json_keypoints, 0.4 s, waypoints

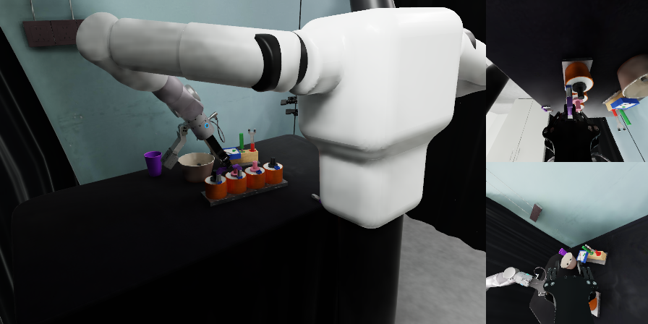R 483 -175 252, 77 62 -16, 34 -60 -72, 49. L 405 101 111, -2 -50 -86, 100 -5 1, 12. Camera -438 532 525, 80 -46 -39, -50 -87 -1
{"right": {"points": [390.6, -249.8, 271.3, 471.1, -154.5, 277.1, 494.3, -196.1, 227.1]}, "left": {"points": [407.2, 161.6, 215.0, 421.2, 100.7, 111.3, 389.4, 102.2, 111.0]}}

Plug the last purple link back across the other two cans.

{"right": {"points": [390.5, -249.5, 271.4, 470.9, -153.9, 277.7, 494.5, -196.3, 226.7]}, "left": {"points": [406.5, 161.6, 213.3, 428.1, 100.3, 109.7, 380.9, 102.6, 109.3]}}
